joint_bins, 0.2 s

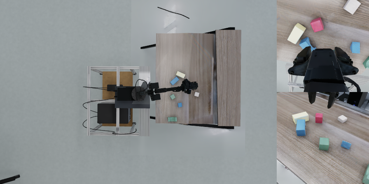R joints 8 14 5 0 82 -6, 310 49 107, -21 -3 -98, 24 -97 -2, 51. Camera 55 17 1978, -3 0 -100, 100 1 -3

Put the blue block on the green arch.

132 122 136 127 121 119 255
